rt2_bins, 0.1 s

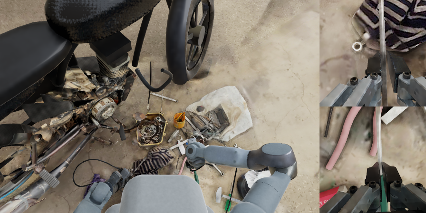R 366 -204 91, 3 -11 -99, 14 -98 11, 5. L 326 149 65, 45 -36 -82, -63 -78 0, 9. Camera -12 13 1475, 48 -2 -88, -1 -100 2

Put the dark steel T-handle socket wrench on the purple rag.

0 131 142 128 132 127 129 255 125 137 132 128 129 136 255
